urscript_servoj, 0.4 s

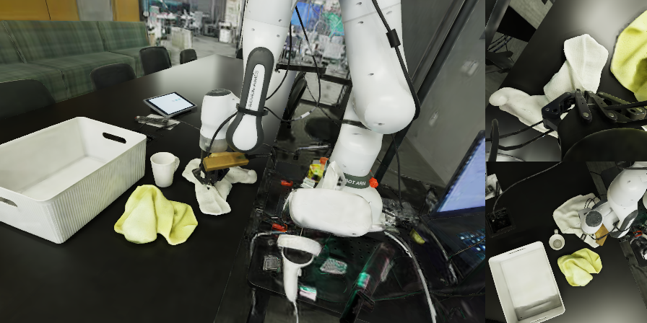R joints 2 27 0 -150 -13 177 60, 405 32 35, 0 -1 -100, 71 70 0, 10. Camera 170 660 575, 18 -83 -53, -95 -29 14
servoj([0.0401, 0.4644, -0.0069, -2.6184, -0.2352, 3.0941, 1.0527])
rq_move(225)

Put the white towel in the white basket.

servoj([-0.0892, 0.0560, 0.1559, -2.7311, -0.0990, 2.8226, 0.8422])
rq_move(255)
